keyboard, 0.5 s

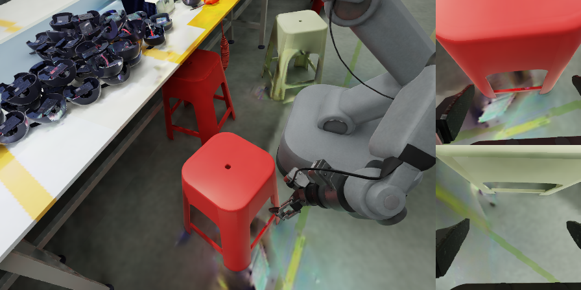R 629 697 1476, -16 99 -5, -18 2 98, 100. L 132 675 326, -43 83 36, 65 0 76, 100. Camera 1132, -6 78 62, 100 7 0

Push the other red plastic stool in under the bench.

R> a33 f48 s2 j3 L> a21 f48 w16
